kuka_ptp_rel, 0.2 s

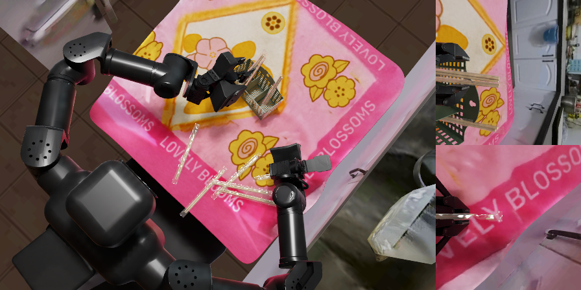R joints -50 -53 74 -98 -134 3 -76, 497 -286 17, 27 -21 -94, -61 -79 0, 9. L joints -71 40 -90 -101 97 9 53, 614 71 165, 87 -16 -47, -17 -98 1, 37. Camera 196 -193 1473, 12 12 -99, 68 -74 0

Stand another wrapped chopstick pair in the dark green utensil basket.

R: PTP_REL {A1 -0.20, A2 -0.92, A3 -0.14, A4 -2.05, A5 0.96, A6 -0.19, A7 -0.43}
R: GRIP(0.0)
L: PTP_REL {A1 -0.26, A2 0.69, A3 0.17, A4 -1.19, A5 0.37, A6 0.22, A7 0.66}
L: GRIP(37.9)
